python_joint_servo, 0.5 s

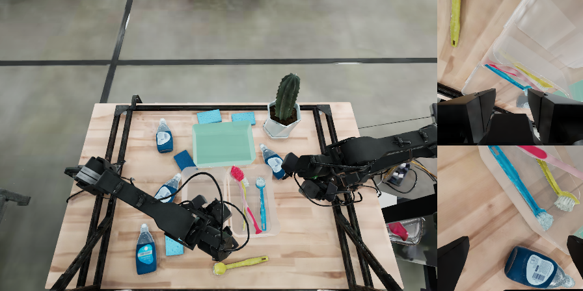R joints 11 62 54 -63 -1 -46, -44 -234 170, -7 34 -94, 54 80 25, 79. L joints -27 120 106 -57 -23 -62, -162 3 161, 20 -48 -85, 80 59 -14, 39. Camera -255 13 928, 42 1 -91, 0 -100 -1
right.servo_j([0.196, 1.078, 0.946, -1.093, -0.009, -0.811])
right.gripper.move(0.079)
left.servo_j([-0.470, 2.090, 1.847, -1.000, -0.408, -1.079])
left.gripper.move(0.039)

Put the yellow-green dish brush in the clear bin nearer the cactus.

left.servo_j([-0.732, 2.212, 1.904, -0.974, -0.453, -0.443])
left.gripper.move(0.059)
